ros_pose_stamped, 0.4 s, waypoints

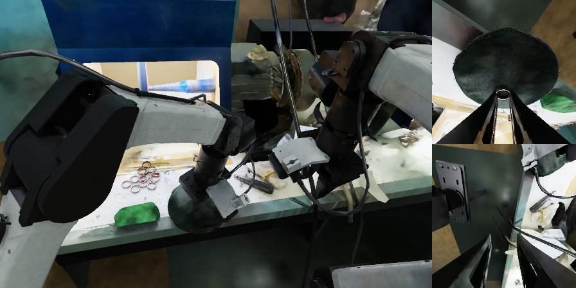R 180 -256 191, 0 -1 -100, 99 17 -1, 44. L 285 -62 38, 16 11 -98, -57 82 0, 22. Camera -84 3 549, 72 -18 -67, -16 -98 9
right_pose: {position: {x: 0.1796, y: -0.2559, z: 0.1911}, orientation: {x: 0.644, y: 0.765, z: -0.006, w: 0.002}}
right_gripper: {position: 0.0437}
left_pose: {position: {x: 0.2850, y: -0.0617, z: 0.0378}, orientation: {x: -0.299, y: 0.949, z: 0.027, w: 0.092}}
left_gripper: {position: 0.0218}

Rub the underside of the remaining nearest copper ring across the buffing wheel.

right_pose: {position: {x: 0.1800, y: -0.2563, z: 0.1910}, orientation: {x: 0.644, y: 0.765, z: -0.004, w: 0.001}}
left_pose: {position: {x: 0.2758, y: -0.0900, z: 0.0395}, orientation: {x: -0.283, y: 0.955, z: -0.010, w: 0.082}}
left_gripper: {position: 0.0185}
